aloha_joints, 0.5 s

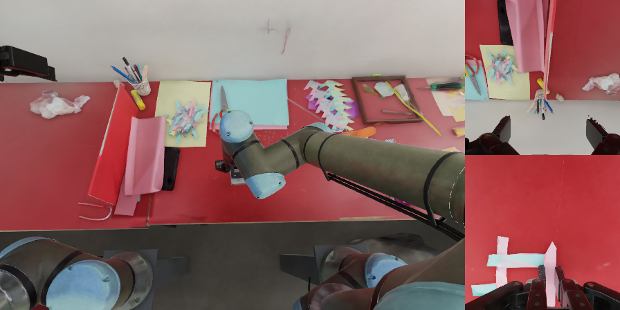R joints 118 -79 129 -141 -91 24, 322 -5 23, 0 0 -100, -7 100 0, 14. L joints 72 -127 111 -103 -82 -16, 371 377 438, 49 0 -87, 0 100 0, 87. Camera 70 14 758, 39 -1 -92, -2 -100 1
[1.251, -2.218, 1.940, -1.795, -1.430, -0.271, 1.00, 2.053, -1.371, 2.255, -2.462, -1.583, 0.423, 0.15]

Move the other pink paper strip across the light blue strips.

[1.251, -2.218, 1.940, -1.795, -1.430, -0.271, 1.00, 2.010, -1.384, 2.294, -2.484, -1.583, 0.380, 0.16]
